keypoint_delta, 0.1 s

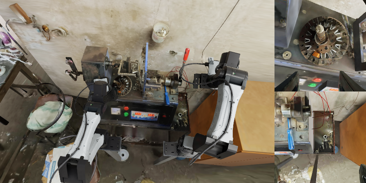R 343 632 396, 4 89 45, 100 0 -8, 98. L -135 778 427, 17 67 72, 94 -32 7, 49. Camera 1266, 2 88 48, 100 -2 0

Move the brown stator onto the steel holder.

L507514509492474520504481518
